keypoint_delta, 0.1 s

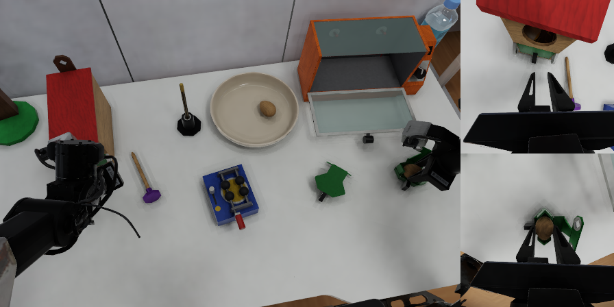R 398 643 282, -21 97 15, 56 -1 83, 33. L -271 617 259, -20 78 59, 90 -9 43, 26. Camera 673, 0 89 45, 100 0 0

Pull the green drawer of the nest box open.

R500500500504500506496500494 L479510490514489515499483527
